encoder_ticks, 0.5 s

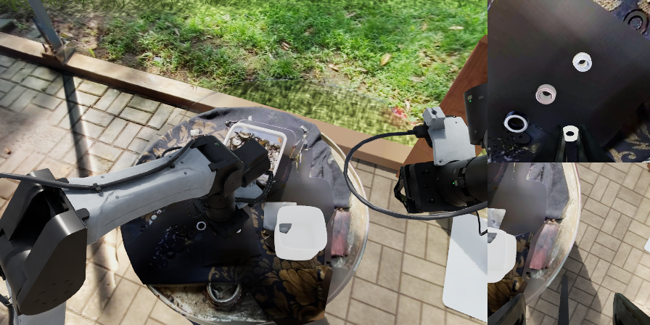R joints 5 76 88 -78 0 -4, 280 -282 258, 41 5 -91, 16 -99 2, 59. L joints -44 118 93 -67 0 0, 276 43 55, -2 2 -100, -70 -71 0, 11. Camera 19 -24 696, 55 4 -83, 8 -100 0
2107,2910,3045,1165,2042,2001,59,1548,3392,3105,1290,2047,2052,11

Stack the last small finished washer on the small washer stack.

2107,2910,3045,1165,2042,2001,60,1537,3429,3136,1307,2044,2051,4
